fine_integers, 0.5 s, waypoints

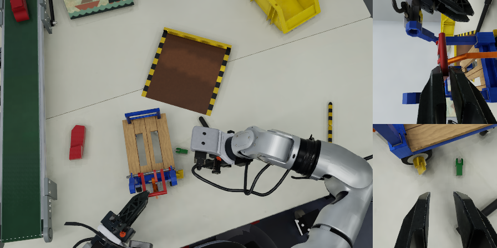R 286 -73 73, 22 54 -81, 90 -44 -5, 24. L 237 69 132, 54 -84 -1, -1 0 -100, 7. Camera 78 37 947, 32 -11 -94, -33 -94 0
28565,-7297,7328,-22962,-14019,-6990,2356,23670,6863,13186,-5721,19056,-19007,690

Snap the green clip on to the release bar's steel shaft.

31126,-7169,5980,-23986,-14158,-6651,2450,23672,6843,13220,-5622,19077,-18986,0
